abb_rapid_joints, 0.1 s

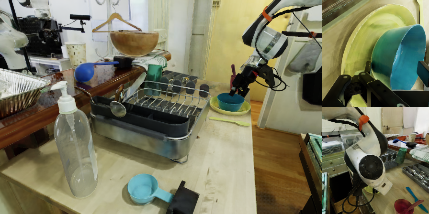R joints -48 19 -3 -128 46 117 -56, 400 -260 43, 31 61 -73, 33 65 68, 69. Camera 392 585 378, 37 -81 -45, -91 -42 2
MoveAbsJ [-47.6,18.6,-2.6,-127.6,46.5,117.5,-56.4], vmax, fine, tool0;
g_MoveTo 68.9;

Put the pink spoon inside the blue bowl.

MoveAbsJ [-48.4,17.5,-4.2,-125.5,44.0,115.2,-54.5], vmax, fine, tool0;
g_MoveTo 68.3;
